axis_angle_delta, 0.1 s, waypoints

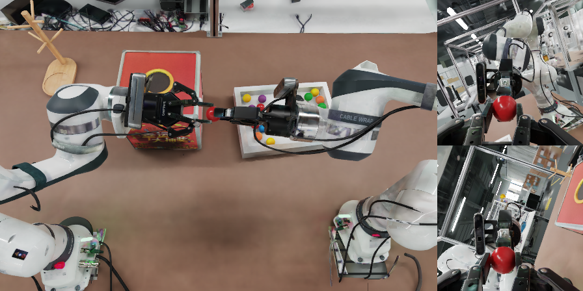R 234 -16 479, 19 98 0, 35 -6 -94, 34. L 239 12 477, -18 -98 1, -92 17 -35, 33. Camera -73 23 1027, 38 -5 -92, -9 -100 2

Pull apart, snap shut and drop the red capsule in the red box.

right position: -0.1 1.0 0.1; rotation: 0.22 0.37 0.90 1.2; gripper: 5.0
left position: -0.4 -0.7 0.1; rotation: 0.57 0.56 0.61 0.6; gripper: 0.0
